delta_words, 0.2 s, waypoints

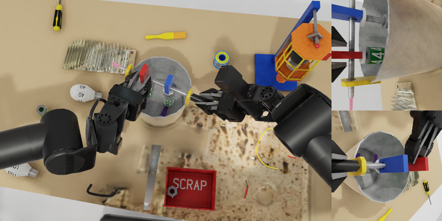R 100 906 280, -67 70 25, 40 6 92, 20. L -63 882 330, 35 52 78, -91 1 40, 24. Camera 1087, 0 96 27, 100 0 0

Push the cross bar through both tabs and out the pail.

R right 0 close 20 L left 6 up 8 near 12 tipaway 0 open 1
